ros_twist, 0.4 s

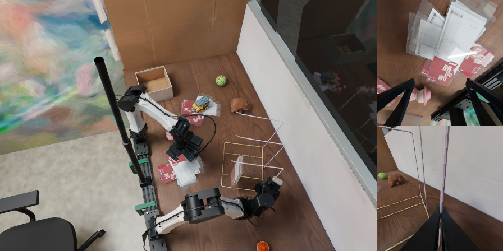R 568 -175 149, 78 61 -16, 62 -79 -1, 3. L 196 79 97, -2 3 -100, -84 -54 0, 91. Camera 101 -458 1240, 13 51 -85, 97 -24 0

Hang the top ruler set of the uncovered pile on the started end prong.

right_twist: {linear: {x: 0.000, y: 0.000, z: 0.000}, angular: {x: 0.00, y: 0.00, z: 0.00}}
right_gripper: {position: 0.000}
left_twist: {linear: {x: 0.000, y: -0.083, z: -0.045}, angular: {x: -0.01, y: 0.00, z: -0.66}}
left_gripper: {position: 0.091}
